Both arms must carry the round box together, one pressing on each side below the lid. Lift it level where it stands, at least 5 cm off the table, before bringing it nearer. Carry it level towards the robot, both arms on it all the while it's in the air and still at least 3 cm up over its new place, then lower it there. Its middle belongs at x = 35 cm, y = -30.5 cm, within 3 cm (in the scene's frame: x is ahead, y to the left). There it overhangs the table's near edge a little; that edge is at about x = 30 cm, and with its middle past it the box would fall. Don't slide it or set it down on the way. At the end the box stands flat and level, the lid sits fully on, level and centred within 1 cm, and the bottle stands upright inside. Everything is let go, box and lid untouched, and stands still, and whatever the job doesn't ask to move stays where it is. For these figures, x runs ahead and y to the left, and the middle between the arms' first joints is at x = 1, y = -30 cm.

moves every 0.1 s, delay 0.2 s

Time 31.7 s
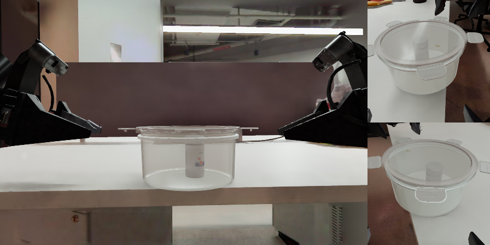C501 R535504329408526530531500595088 L467503334595527519519500402088

L500501498
hold
hold
hold
hold
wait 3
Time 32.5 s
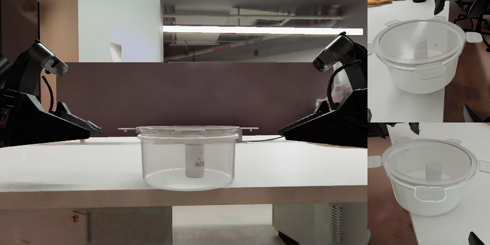C501 R535504329409526531532500595088 L467504334595527518519499402088

hold
hold
hold
hold
hold
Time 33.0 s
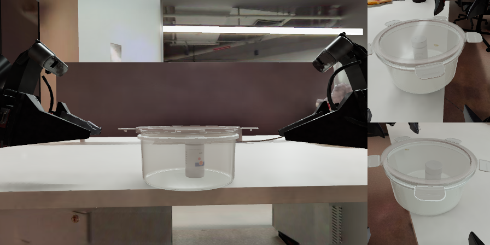C501 R535505329409526531532500595088 L467504334595527518519499402088

hold
hold
